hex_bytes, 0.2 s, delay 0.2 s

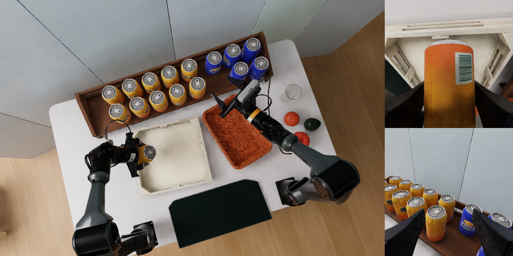R 104 895 283, -71 17 68, 68 -10 73, 76. L -187 1021 49, 44 90 3, -17 6 98, 66. Camera 1152, 0 99 15, 100 0 0

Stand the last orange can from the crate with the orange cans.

7E79B160E6D16B89173CD8A0A0769061566E625C16
